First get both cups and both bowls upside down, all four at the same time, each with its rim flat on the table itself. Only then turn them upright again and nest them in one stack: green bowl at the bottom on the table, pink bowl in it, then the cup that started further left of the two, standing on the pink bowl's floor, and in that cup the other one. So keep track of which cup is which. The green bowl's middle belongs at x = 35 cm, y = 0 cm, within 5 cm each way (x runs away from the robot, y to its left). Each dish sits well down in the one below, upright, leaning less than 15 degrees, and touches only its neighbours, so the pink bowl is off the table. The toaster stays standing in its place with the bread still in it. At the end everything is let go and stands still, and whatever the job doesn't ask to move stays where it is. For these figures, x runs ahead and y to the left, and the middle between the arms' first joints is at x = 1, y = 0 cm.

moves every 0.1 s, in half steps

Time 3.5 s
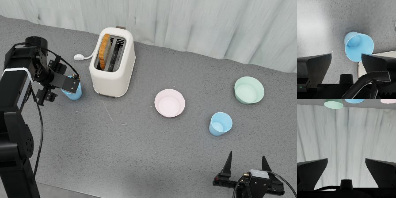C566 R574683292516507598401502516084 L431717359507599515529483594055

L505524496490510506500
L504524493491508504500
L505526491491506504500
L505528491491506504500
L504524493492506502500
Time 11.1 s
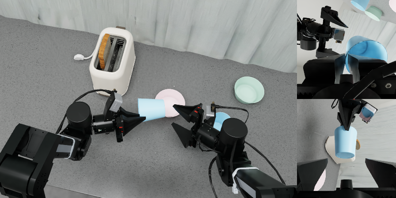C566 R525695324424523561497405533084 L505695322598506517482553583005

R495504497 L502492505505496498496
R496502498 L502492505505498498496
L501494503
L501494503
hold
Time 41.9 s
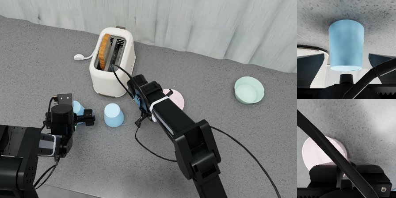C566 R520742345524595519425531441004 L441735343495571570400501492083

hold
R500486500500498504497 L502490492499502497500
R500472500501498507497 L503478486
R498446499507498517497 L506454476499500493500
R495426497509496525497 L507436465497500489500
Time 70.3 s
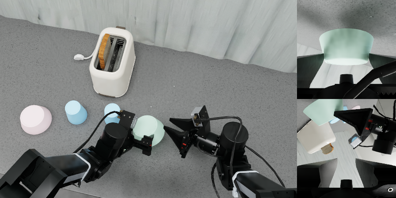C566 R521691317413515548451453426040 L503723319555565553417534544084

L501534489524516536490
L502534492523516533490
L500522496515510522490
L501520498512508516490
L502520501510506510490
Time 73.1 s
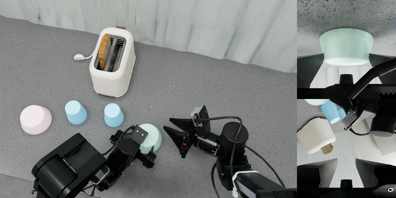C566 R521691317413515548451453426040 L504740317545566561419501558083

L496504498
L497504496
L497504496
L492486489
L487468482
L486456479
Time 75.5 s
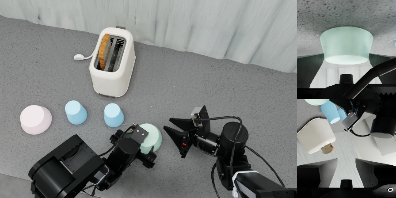C566 R521691317413515548451453426040 L504739317544567560419501558083

L506506510
L506506510
L503504506
L499504502497500501491
L498506499497500501491
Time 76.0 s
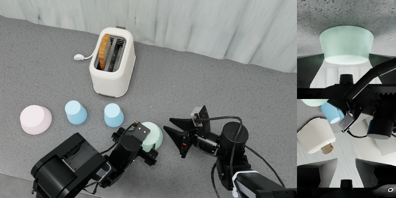C566 R521691317413515548451453426040 L505739319544567561418501558083

L499506497497500501482
L499504497497502501491
L497506496497502501491
L497506496497500501491
L496504498
L496504498
L497504496
L496504498
L496504498
L496504498
L498504499
L498504499
L498502499
L499502497
L499502497
L499502497
L499502497
L499502497
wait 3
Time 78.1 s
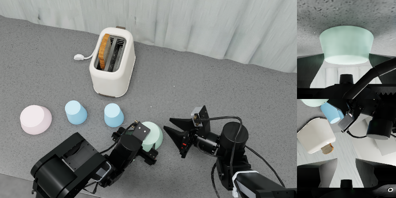C566 R521691317413515548451453426040 L505739320544567560419501558083

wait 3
L498488499496500498490
L499474497494498494490
L503448504491494484490
L509424512490490472490
L513414523490486463490
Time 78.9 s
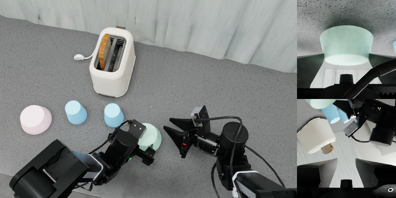C566 R521691317413515548451453426040 L503733317546571554417513554083

L514422524490484460490
L514436525488482459490
L513440527489482458490
L512442529489484458490
L513442530490484456490
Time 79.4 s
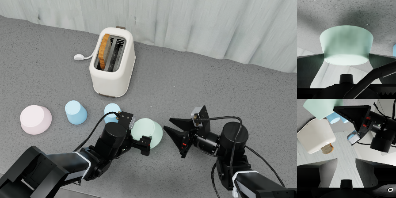C566 R521691317413515548451453426040 L502725318556567549417543535083

L513442530489484458490
L512438532492482457490
L511438531492482457490
L510438533492484457490
L510436533492484457490
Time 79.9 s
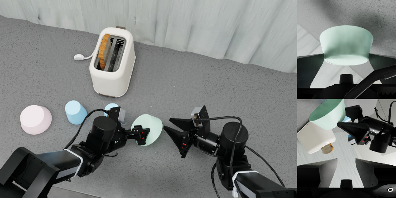C566 R521691317413515548451453426040 L501720320566560546428569513083

L510436533493482458490
L511434531493482458490
L508436532493484458490
L508434532493484458490
L506434531493482458490
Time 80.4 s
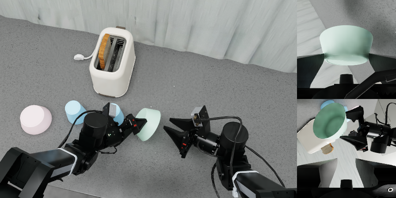C566 R521691317413515548451453426040 L501714323573550547449585489082

L505434528493482458490
L504434530493482458490
L507430529493484458490
L511428526495484459490
L521428520496484461490
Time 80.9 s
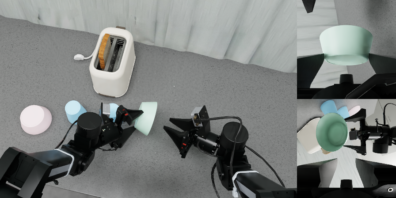C566 R521691317413515548451453426040 L501707325578538550476592468082

L527424517497484464490
L528430515502488471490
L521440516505490478490
L514450517510494485490
L509452516515496490490
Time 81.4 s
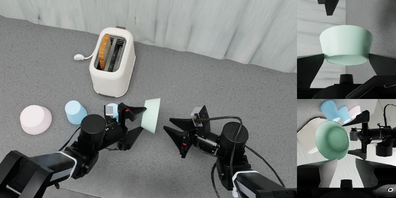C566 R521691317413515548451453426040 L505702324579533552491590458082

L507456517518498492490
L507458517518498492490
L507458517517500493490
L508460515517500493490
L505468512515500494490
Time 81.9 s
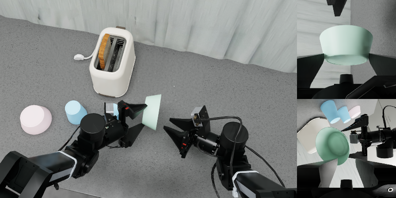C566 R521691317413515548451453426040 L506699326579528554493592462082

L501482507508500498490
L501490503
L501496503
hold
hold
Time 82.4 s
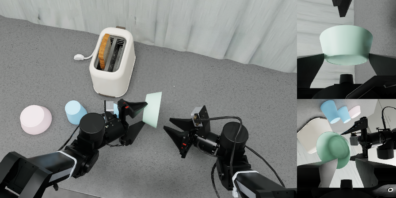C566 R521691317413515548451453426040 L506697327580526555494593465082

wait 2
R486500504
R474500506497496501500
R468500512
R473502513
R475504512
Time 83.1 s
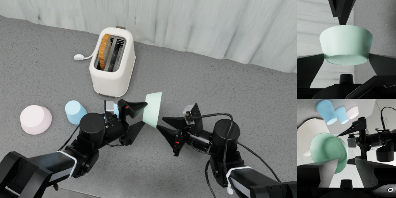C566 R515692318412516545453453425040 L506697327580526555494593465082

R480500512500500500500
R484500512
R491500509
R489502508
R488500509
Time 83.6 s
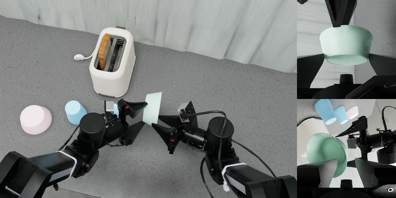C566 R512692319412516544454453425040 L506697327580526555494593465082

R485500510
R490500510
R494500506502502501460
R500500504502502501460
R498500504499502502475
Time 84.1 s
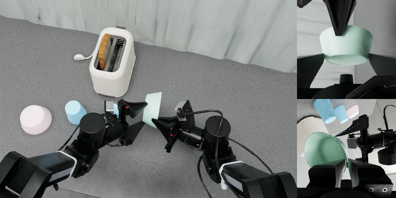C566 R510692320412515545454453425004 L506697327580526555494593465081

R499502502497502501495
L500500500500500500482
L500500500500500500491
L500500500500500500491
L500500500500500500491
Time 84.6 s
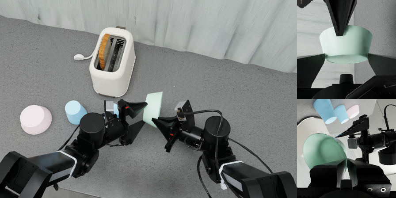C566 R510692320412516545453453425003 L506697327579526555494593465079

hold
hold
hold
L501500498500500500514
L501500498500500500505
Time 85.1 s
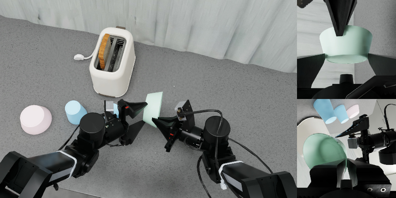C566 R510692321412516545453452426003 L506697327579526555494593465081

hold
hold
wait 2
R510502499504498497498 L488498493501500503500
R518502496506496494498 L475494487502500505500
R524508493508490486498 L452500483505500516500
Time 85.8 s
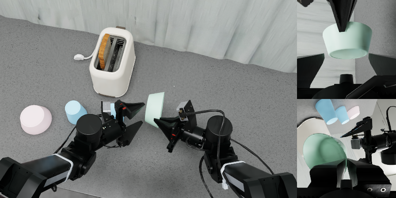C566 R512693320412517544453454424003 L503696325578527556492594467083

R524512490510484481498 L434510478505502525500
R515512492509488484498 L449512484502502522500
R507516492511486483498 L451522490501504523500
R504516493513484480498 L438528494504504527500
R504516493513484480498 L437528495505502528500
